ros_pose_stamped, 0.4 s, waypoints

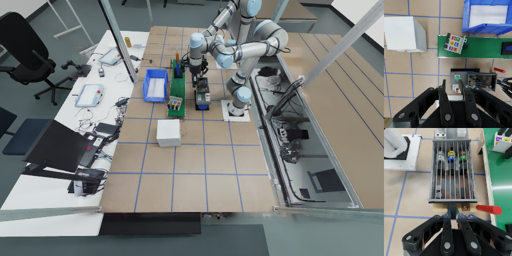R 332 50 127, -1 34 -94, 100 5 0, 15. L 418 389 342, 0 0 -100, 5 -100 0, 38. Camera 461 1142 1032, -4 -49 -87, -100 0 5
right_pose: {position: {x: 0.3319, y: 0.0500, z: 0.1268}, orientation: {x: -0.679, y: -0.713, z: -0.121, w: 0.125}}
right_gripper: {position: 0.0148}
left_pose: {position: {x: 0.4180, y: 0.3887, z: 0.3418}, orientation: {x: -1.000, y: -0.024, z: 0.002, w: 0.000}}
left_gripper: {position: 0.0380}

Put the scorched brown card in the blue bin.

right_pose: {position: {x: 0.3375, y: -0.0747, z: 0.1380}, orientation: {x: -0.679, y: -0.713, z: -0.121, w: 0.125}}
right_gripper: {position: 0.0002}
left_pose: {position: {x: 0.4178, y: 0.3886, z: 0.3417}, orientation: {x: -1.000, y: -0.024, z: 0.002, w: 0.000}}
left_gripper: {position: 0.0384}
